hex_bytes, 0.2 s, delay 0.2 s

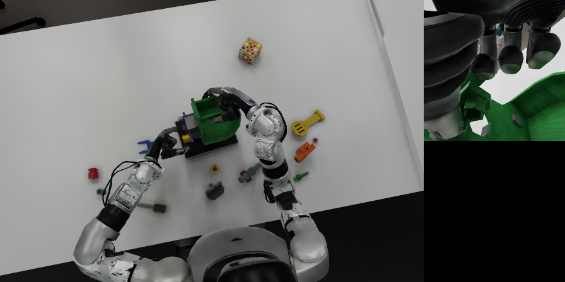R -5 647 240, -81 54 -22, 27 2 -96, 49, tips -11 -71 135, -12 -133 134, 2 -77 89, 16 -82 84, 33 -86 75. L -77 743 181, 93 33 18, -28 28 92, 41, tips -7 71 135, -8 124 134, 3 80 84, 18 83 80, 32 84 73. Camera 864, 0 97 24, 100 0 0

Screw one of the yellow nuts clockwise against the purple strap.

8008008008008008009A78008008008008008008008008008008008008008008007ED80780589C8136608B7800800800800800800800800800800800800800800800
